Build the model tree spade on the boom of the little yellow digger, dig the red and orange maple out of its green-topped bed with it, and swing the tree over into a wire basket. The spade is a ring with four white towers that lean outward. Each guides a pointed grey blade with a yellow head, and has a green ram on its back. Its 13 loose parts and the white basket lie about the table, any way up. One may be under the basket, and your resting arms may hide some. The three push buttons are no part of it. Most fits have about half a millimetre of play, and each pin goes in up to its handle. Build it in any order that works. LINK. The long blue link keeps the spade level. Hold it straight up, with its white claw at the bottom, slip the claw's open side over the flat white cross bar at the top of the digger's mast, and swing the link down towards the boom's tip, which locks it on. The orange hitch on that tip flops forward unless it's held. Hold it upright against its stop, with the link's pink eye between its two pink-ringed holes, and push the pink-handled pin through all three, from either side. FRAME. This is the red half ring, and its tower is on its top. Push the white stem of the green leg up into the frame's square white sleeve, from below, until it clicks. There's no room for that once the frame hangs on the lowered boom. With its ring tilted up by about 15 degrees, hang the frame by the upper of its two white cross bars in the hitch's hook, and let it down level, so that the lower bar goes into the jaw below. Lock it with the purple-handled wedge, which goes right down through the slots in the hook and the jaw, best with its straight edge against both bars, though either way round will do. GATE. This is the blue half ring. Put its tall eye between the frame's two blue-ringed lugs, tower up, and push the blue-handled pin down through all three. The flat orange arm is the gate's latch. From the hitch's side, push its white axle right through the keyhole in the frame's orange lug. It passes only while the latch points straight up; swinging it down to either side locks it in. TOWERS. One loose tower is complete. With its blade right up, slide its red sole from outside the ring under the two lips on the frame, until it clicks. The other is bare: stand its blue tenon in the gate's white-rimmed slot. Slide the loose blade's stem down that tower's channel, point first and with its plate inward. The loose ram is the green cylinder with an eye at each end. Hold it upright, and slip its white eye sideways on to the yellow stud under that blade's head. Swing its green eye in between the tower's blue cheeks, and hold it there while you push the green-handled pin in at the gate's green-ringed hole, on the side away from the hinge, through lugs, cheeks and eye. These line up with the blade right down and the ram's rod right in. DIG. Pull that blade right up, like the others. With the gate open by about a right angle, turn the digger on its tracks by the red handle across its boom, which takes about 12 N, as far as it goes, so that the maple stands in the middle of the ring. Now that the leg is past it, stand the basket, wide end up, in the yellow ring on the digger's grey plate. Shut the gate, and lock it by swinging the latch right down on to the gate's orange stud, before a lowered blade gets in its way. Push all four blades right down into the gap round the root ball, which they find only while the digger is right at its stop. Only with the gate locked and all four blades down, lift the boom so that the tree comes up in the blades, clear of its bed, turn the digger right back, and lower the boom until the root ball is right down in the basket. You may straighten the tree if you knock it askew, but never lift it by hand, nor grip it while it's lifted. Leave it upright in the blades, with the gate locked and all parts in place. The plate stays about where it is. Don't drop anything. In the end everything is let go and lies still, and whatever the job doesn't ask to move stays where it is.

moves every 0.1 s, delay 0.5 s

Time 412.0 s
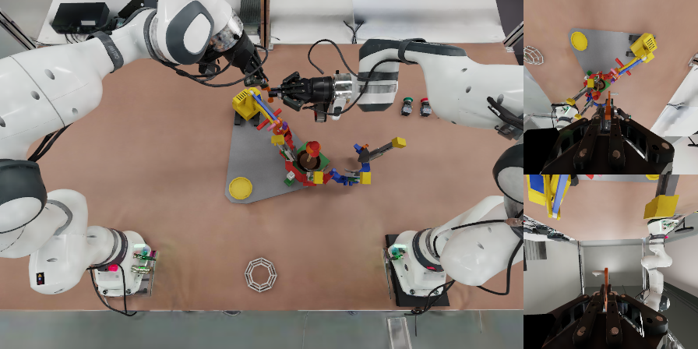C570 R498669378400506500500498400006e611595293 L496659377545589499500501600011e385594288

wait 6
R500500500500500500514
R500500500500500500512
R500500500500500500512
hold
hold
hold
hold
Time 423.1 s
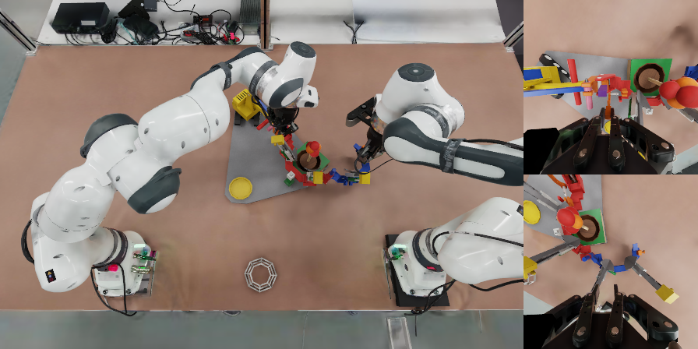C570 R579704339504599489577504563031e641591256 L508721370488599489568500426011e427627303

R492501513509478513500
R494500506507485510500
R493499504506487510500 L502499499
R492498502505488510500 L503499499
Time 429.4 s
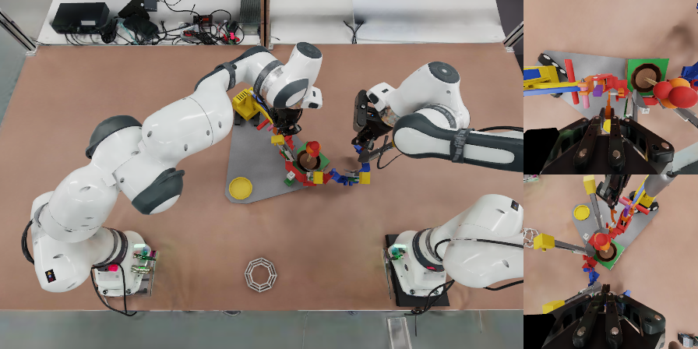C570 R571705353477597502520503598000e647592261 L510719368486598489568502426011e428630304

L498500502
L498500502
L500500499
L502500497
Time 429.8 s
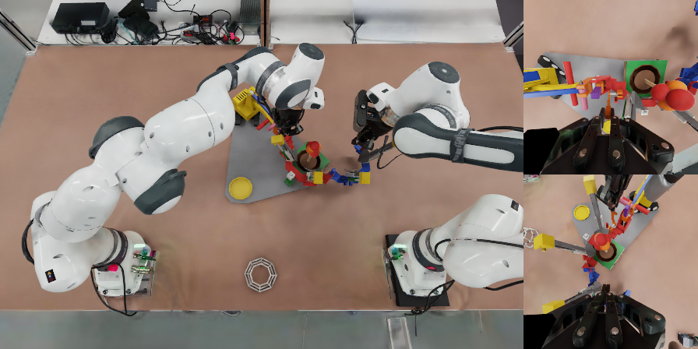C570 R571705353477597502520503598000e647592261 L512720368487599490567502426011e429631304

L502500497
L504500494
L506500492
L506500492
L508500491
L508499491
L507499492
L507499492
L506500492
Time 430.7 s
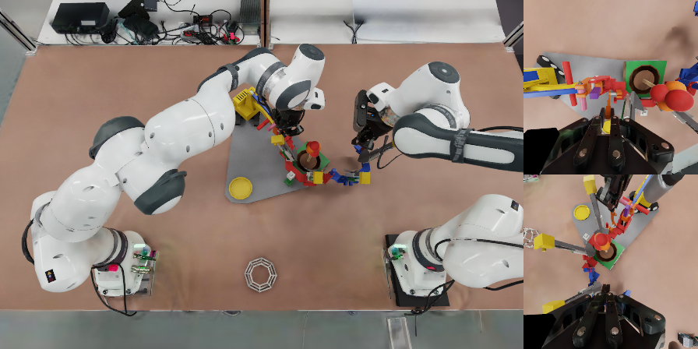C570 R571705353477597502520503598000e647592261 L512720367487599490568501427011e429631304

L507500492
L507500492
L506500493
L504500495
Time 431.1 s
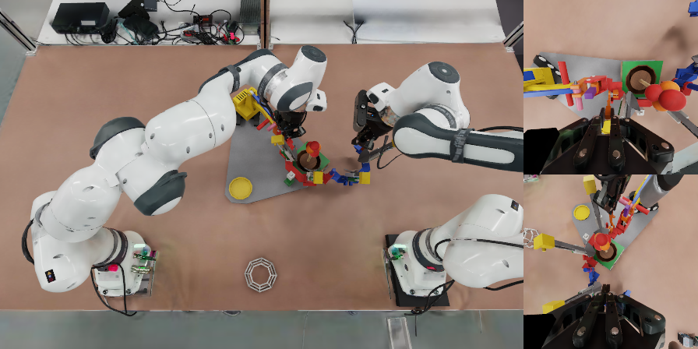C570 R571705353477597502521503598000e647592261 L514720366487599489568501427011e429631303

L504500495
L504500495
L504500495
L504500495
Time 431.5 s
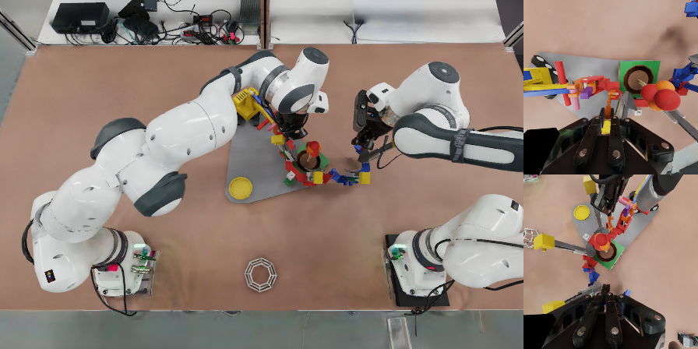C570 R571705352477597502521503598000e647592261 L515720364488599490568501427011e429631303

L504499495
L504499495
R501498498499505500540 L504499495
R501497497499509499540 L503499495
R502492492497517497540 L503499495
R503489488496523496535 L503499496
R507483481495531494523 L503499496
R510478477495537492512 L503499496
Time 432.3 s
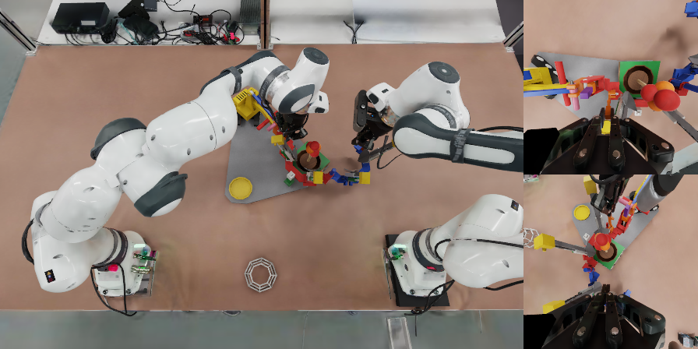C570 R571705352477597502522503598000e648592261 L515720364487599490568501427011e429631303

R513474472494542491500 L503499496
R514471469494545491500 L503500496
R514472468494546491500 L503500496
R513474467493547491500 L503499496
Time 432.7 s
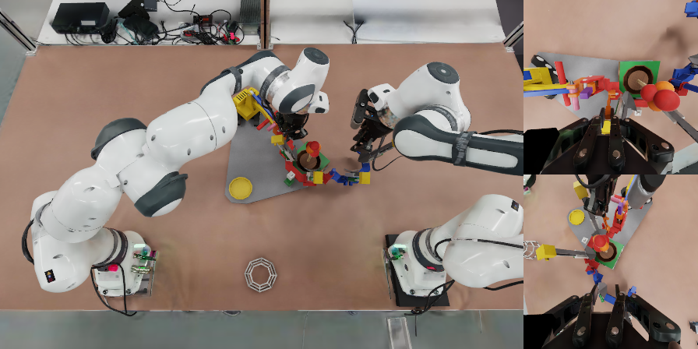C570 R570702348479598501542508590048e648593257 L515720364487599490568501427011e429631303

R510480469493546492500 L503499496
R508486472493544493500 L503499496
R505496480494538494500 L503499496
R504503486495533495500 L503499496
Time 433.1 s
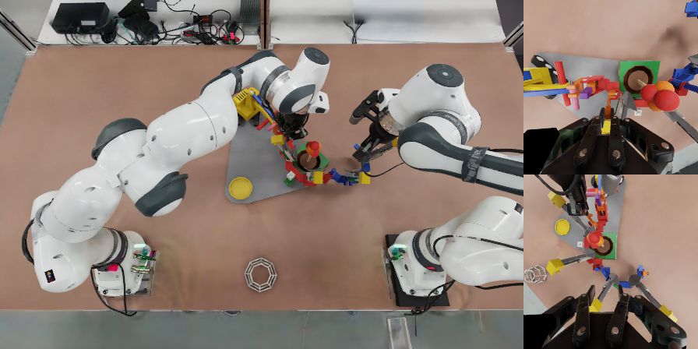C570 R572696339487599500574510567048e650595248 L515720364487599490568501427011e429631303

R502508492496525496500 L503500496
R502510495496520497500 L503500496
R501509499497512498500 L503499496
R501507501498507498500 L503499496
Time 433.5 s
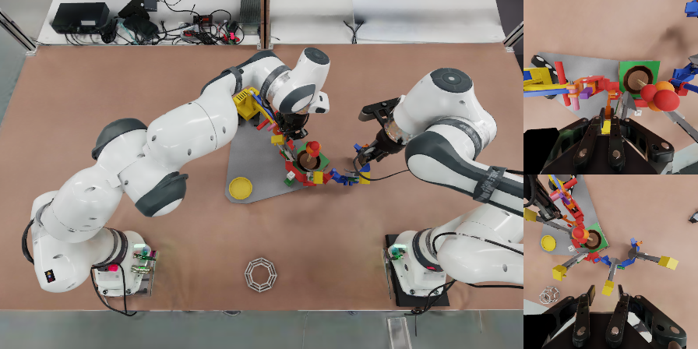C570 R575690327495600496598506521048e650599238 L515720364487599490568501427011e430632303

R500505503499503499500 L503500496
R499504503 L503499496
R499504503 L503500496
R499504503 L503499496
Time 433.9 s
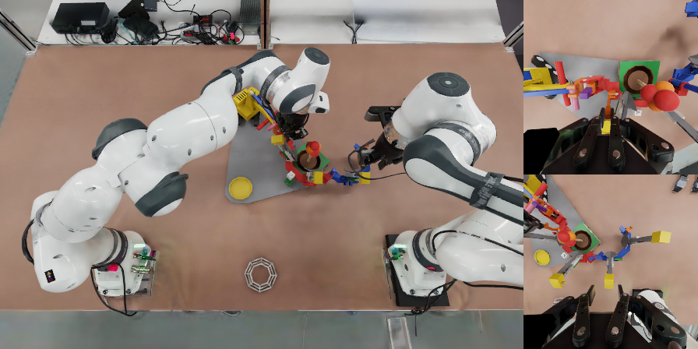C570 R575691324497600493600503499048e648599235 L515720364487599490568501427011e430632303

R499503504 L503499496
R499503504 L502499496
R498502503 L502499496
R498502503 L502500496
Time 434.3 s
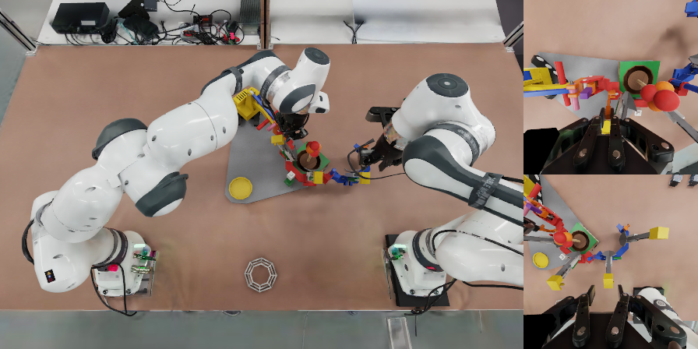C570 R576692323497600493600503497048e648599234 L515720364487599490568501427011e430632303

R497501502 L502500496
R497500503 L502499496
R497498503 L502499496
R497498503 L502499496
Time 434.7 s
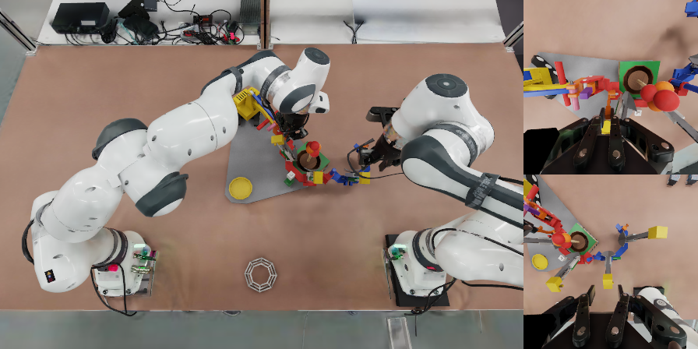C570 R576692324498600493600502495048e646599234 L515720364487599490568501427011e430632303

R498498502 L502499495
R499499501 L502499496
L502500496
L502499496
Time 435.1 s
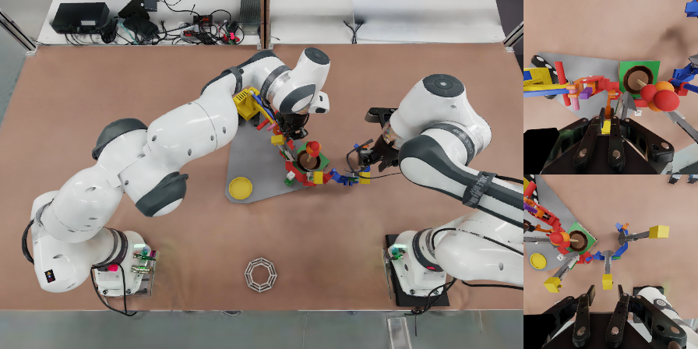C570 R576693324498600492600502496048e646599235 L515720364487599490568501427011e430632303

L502499496
R501507500 L502500496
R501514500 L502499496
R502522499499501501500 L502500496
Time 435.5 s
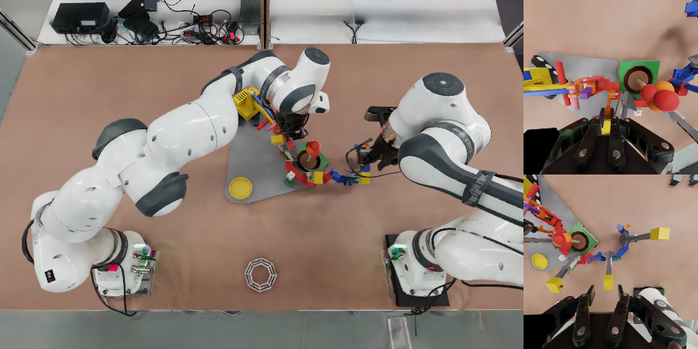C570 R575693324498600493600502496048e645598235 L515720364487599490568501427011e430632303

R503526498 L502500496
R503523497 L502499496
R503520497500500500494 L502499496
R502517497500500500494 L502500496
R502516496500500501494 L502499496
R502514496 L502499496
R502514495 L502499496
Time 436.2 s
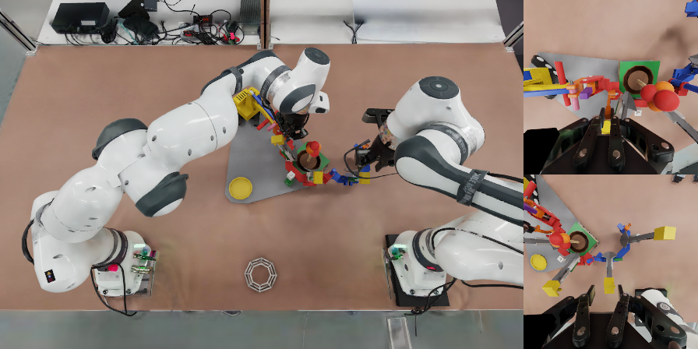C570 R575697325497600492600503496048e644598236 L515720364487599490568501427011e430632303

R502513495 L502500496
R501514495 L502500496
R501512495 L502499496
R501510495 L502499496
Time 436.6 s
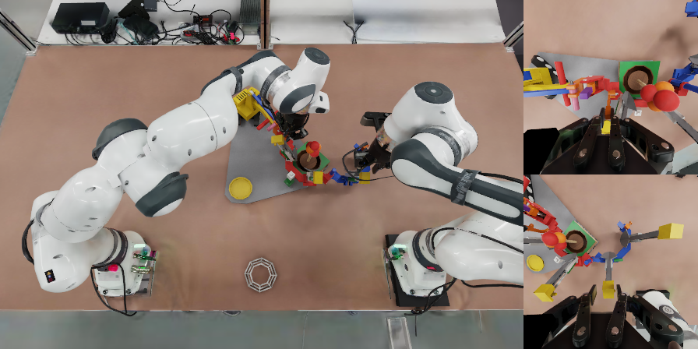C570 R575702325497600491600503495042e643597238 L515720364487599490568501427011e430632303

R500507495 L502500496
R500505495 L502500496
R500504495 L502500496
R500504495 L502499496
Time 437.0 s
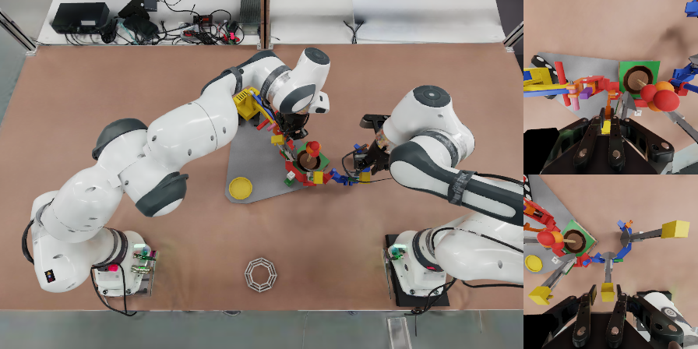C570 R575704325496600491600503495042e643596239 L515720364487599490568501427011e430632303

R500504496 L502499496
R500502496 L502499496
R500501497 L502499496
R500499498 L502500496
L502500496
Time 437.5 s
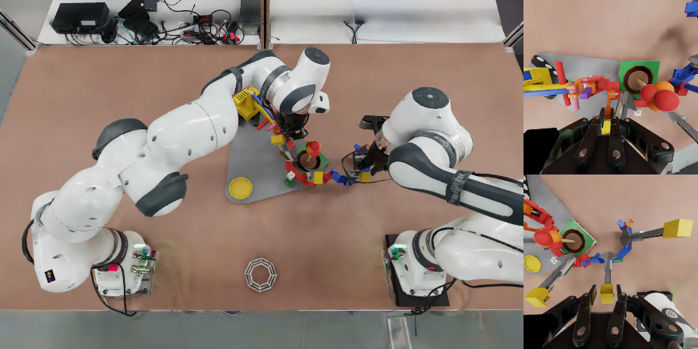C570 R576705325496600491600503495042e643596239 L515720364487599490568501427011e430632303

R500498500 L502499496
R500498500 L502499496
R500498500 L502500496
R501498500 L502500496
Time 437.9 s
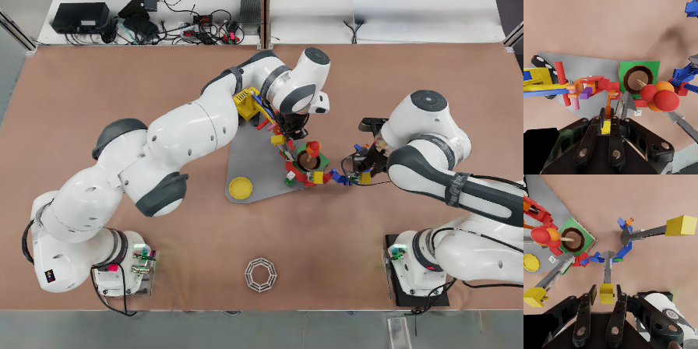C570 R575706324497600491600503496042e643596239 L515720364487599490568501427011e430632303

R501498500 L502499496
R501498500 L502499496
L502500496
L502500496
L502499496
L502499496
L502499496
L502499495
L502499496
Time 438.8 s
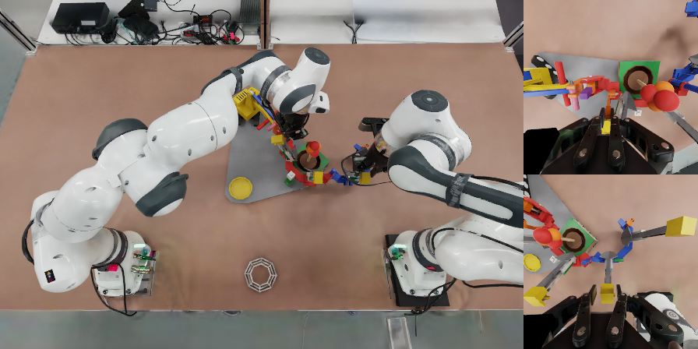C570 R575706324496600492600504496042e643596239 L515720364487599490568501427011e430632303

L502499496
L502500496
R500500500500500499460 L502500496
R500500500500500499460 L502499496
R500500500500500499460 L502499496
R500500500500500499473 L502500496
R500500500500500499474 L502499496
R500500500500500499474 L502499496
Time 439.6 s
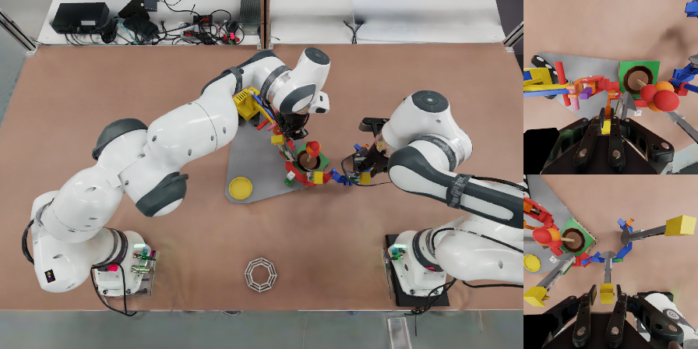C570 R575706324496600492600504495041e643597239 L515720364487599490568501427011e430632303

L502500496
L502499496
L502499496
L502499496
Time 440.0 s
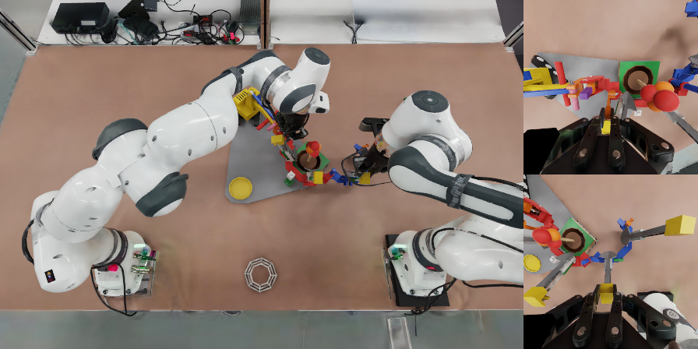C570 R575706324496600492600503495026e643597239 L515720364487599490568501427011e430632303

R503499504500495500490 L502499496
R504499507500490500490 L502499496
R506499513500483500490 L502499496
R508499518500477500490 L502499496
R507500522499474500490 L502500496
R505501524499473500490 L502500495
R503502525498473499490 L502500495
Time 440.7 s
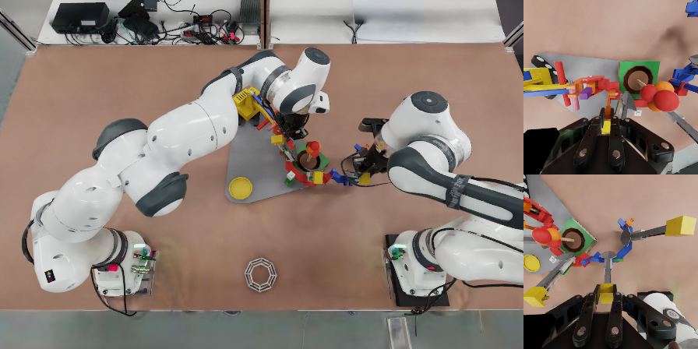C570 R575706324497600492600503497026e643597239 L515720364487599490568501427011e430632303

R501502526498473499490 L502500495
R499502526499472498490 L502500496
R498502527499472499490 L502500495
R496503526500472499490 L502500495
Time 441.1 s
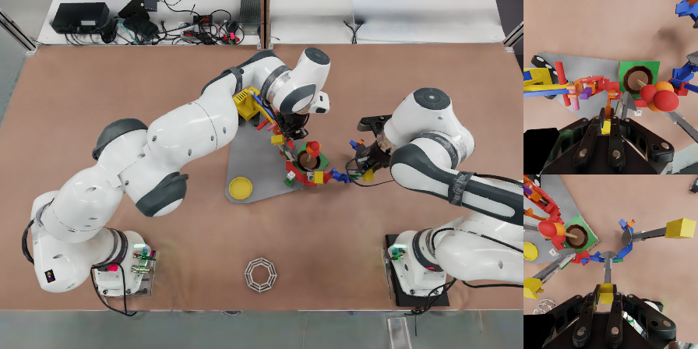C570 R578705327498600493598504519026e644596241 L515720364487599490568501427011e430632303

R495503527500472500490 L502500496
R493503527501472501490 L502500495
R492503527502472502490 L502500495
R490502527503472503490 L502500496
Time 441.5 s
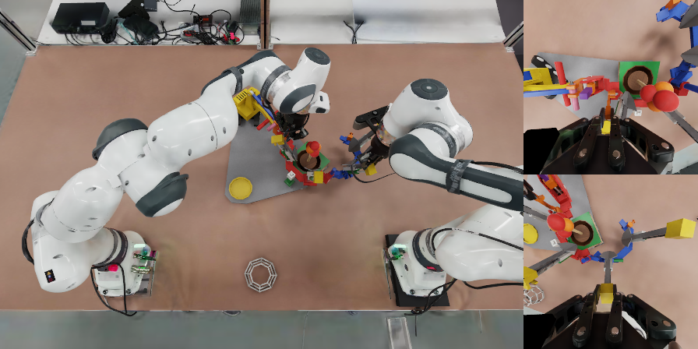C570 R579705333500600493590503543026e642594246 L515720364487599490568501427011e430632303

R488502526504472504490 L502500496
R486501526505473505490 L502500496
R485501525506473506490 L502500496
R484501523505475507490 L502500496
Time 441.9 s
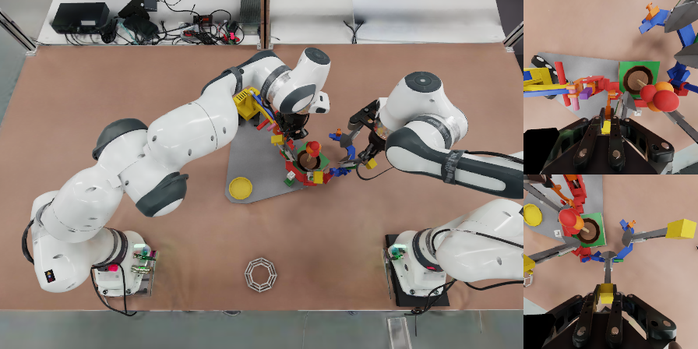C570 R579705338502600494576502565026e641592251 L515720364487599490568501427011e430632303

R483501522505476507490 L502500496
R484501520505479507490 L502500496
R485502518504481507490 L502500496
R485502517504482506490 L502500496
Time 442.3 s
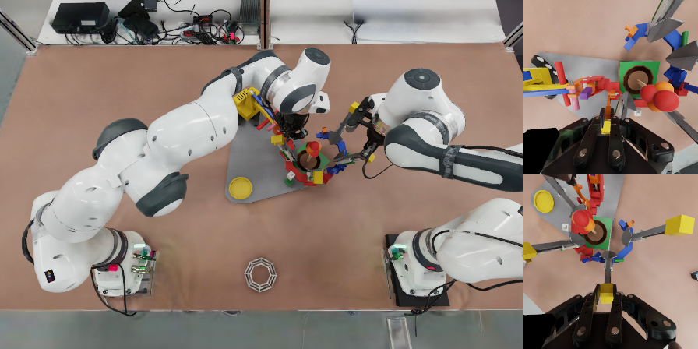C570 R578705343500600498558502582026e641592254 L515720364487599490568501427011e430632303

R486503516503483506490 L502500496
R485503516503483506490 L502500496
R485502515502484507490 L502500496
R484502515502485506490 L502500496
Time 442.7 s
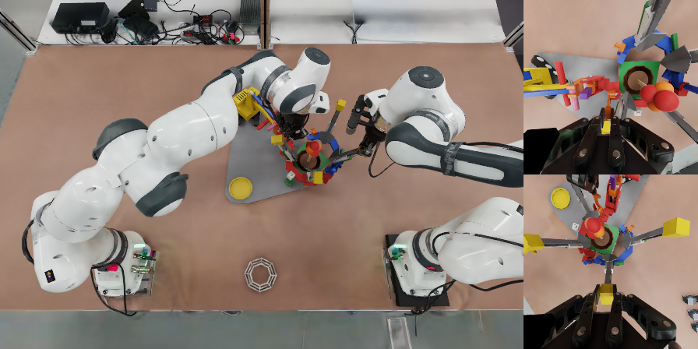C570 R575705346495600501542502591026e642592256 L515720364487599490568501427011e430632303

R483501515501486506490 L502500496
R482500516501487506490 L502500496
R482500516501489505490 L502500496
R483501515501491505490 L502500496
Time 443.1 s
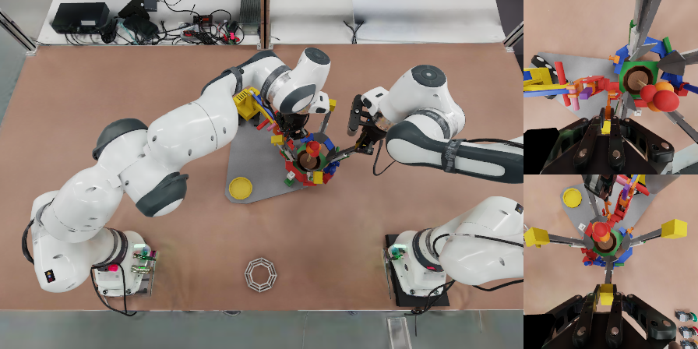C570 R573705349490600502525500597026e643591258 L515720364487599490568501427011e430632303

R483500516501492505490 L502500496
R483500516501491505490 L502500496
R485500516501493504490 L502500496
R487500515501495504490 L502500496
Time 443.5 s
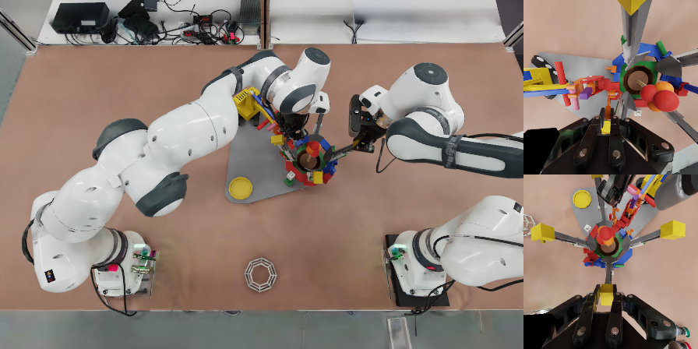C570 R571705351487599502513500599026e643591260 L515720364487599490568501427011e430632303

R488500513501497503490 L502500496
R490500513502498503490 L502500496
R490500512502499503490 L502500496
R491500512502499503490 L502500496
